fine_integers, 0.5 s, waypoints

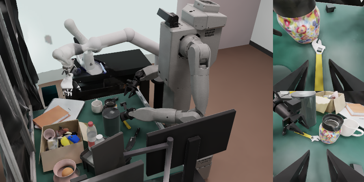R 361 -184 133, 72 51 -47, 58 -81 0, 44. L 441 -32 55, 12 -73 -67, -99 -17 1, 49. Camera 873 1507 1388, -27 -78 -56, -94 33 0
36112,-18430,13307,-23403,-7521,-13995,4363,44064,-3187,5531,18956,-15872,8244,4928

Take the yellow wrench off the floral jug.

36116,-18449,13302,-23410,-7527,-13997,4311,44205,-4311,3781,18880,-15886,8281,4867
